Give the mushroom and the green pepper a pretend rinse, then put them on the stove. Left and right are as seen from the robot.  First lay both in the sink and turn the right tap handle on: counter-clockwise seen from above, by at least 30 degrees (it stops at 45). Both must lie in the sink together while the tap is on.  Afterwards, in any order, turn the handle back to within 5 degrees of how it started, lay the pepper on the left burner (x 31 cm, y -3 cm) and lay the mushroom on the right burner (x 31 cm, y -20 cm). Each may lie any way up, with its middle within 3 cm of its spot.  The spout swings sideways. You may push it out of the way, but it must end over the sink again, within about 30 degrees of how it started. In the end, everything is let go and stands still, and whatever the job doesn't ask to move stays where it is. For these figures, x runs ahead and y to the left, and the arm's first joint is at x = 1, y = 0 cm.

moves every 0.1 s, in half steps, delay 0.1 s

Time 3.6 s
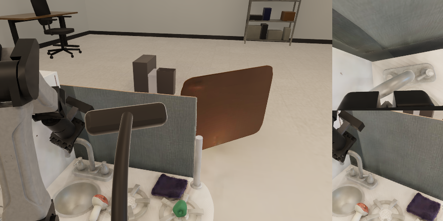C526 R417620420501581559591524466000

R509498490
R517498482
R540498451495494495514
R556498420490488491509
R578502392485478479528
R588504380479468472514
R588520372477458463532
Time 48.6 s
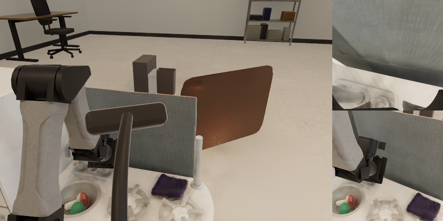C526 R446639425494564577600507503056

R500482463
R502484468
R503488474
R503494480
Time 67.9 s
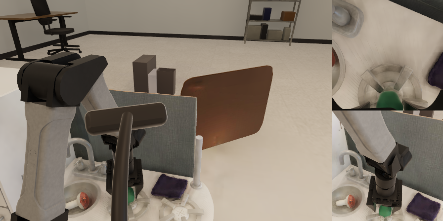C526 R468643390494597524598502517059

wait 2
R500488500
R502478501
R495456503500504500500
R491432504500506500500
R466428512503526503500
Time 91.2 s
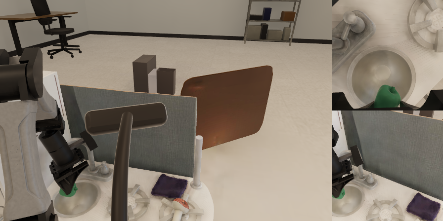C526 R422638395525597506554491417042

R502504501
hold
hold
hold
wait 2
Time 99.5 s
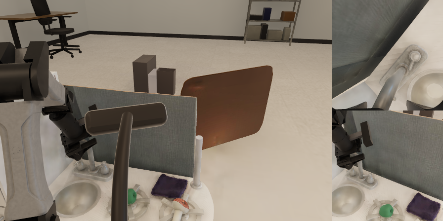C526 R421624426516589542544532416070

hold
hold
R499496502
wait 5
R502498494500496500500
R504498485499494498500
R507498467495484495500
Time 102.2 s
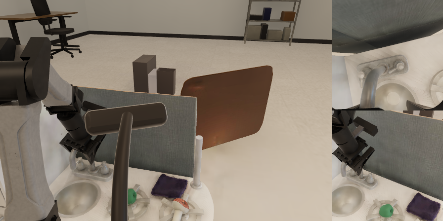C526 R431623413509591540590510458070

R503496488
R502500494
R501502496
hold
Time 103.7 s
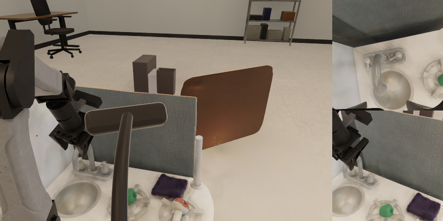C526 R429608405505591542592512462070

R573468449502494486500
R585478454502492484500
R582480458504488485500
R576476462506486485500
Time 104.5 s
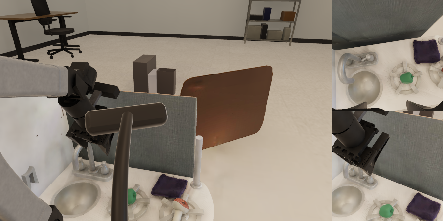C526 R452597391514586549594504466070

R535490484502488494500
R530490487503488495500
R523492492503488497500
R517496492501490496500
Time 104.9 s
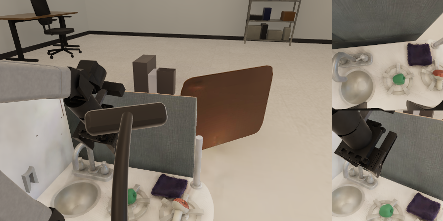C526 R458595388515585551595502469070

R509498496501492498500
R507498498501492498500
R509498498501494498500
R513496497
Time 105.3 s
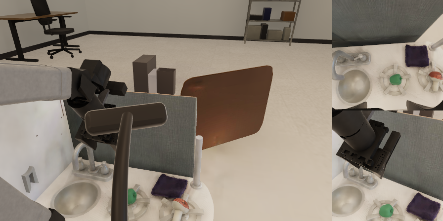C526 R460594387515584552596501472070

R513496497
R509498498502496499500
R504498501
R499498504
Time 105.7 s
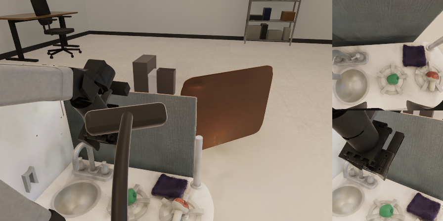C526 R462594386515584552596500473070

R498500506
R500500506
R500500506
R500500506
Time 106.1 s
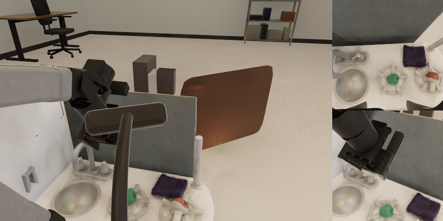C526 R462593385514584553596500474070

R500500506
R500500506
R500500506
R500500506
R500500506
R500500506
R500500506
R501500504
R501500504
hold
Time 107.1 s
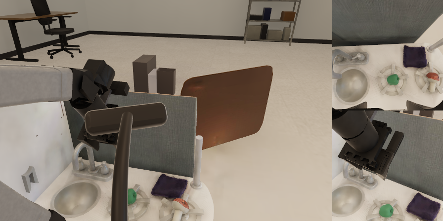C526 R462594386514583553597500474070

hold
hold
hold
hold
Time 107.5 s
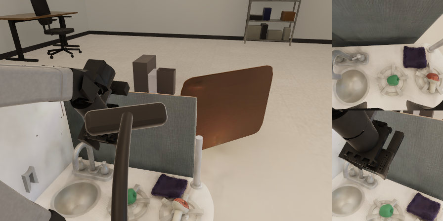C526 R462594386514583553597500474070

hold
hold
hold
hold
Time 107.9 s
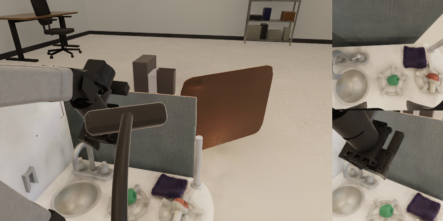C526 R462594386514583553597500474070

hold
hold
hold
hold
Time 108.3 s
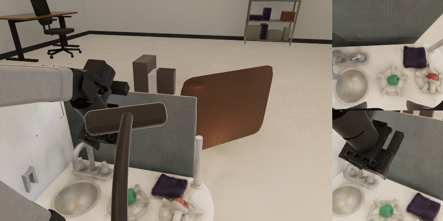C526 R462594386514583553597500474070

hold
hold
hold
hold
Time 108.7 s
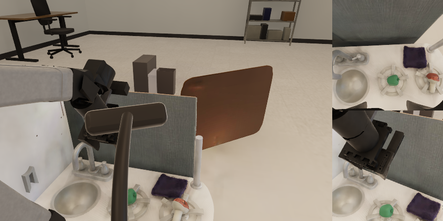C526 R462594386514583553597500474070

done
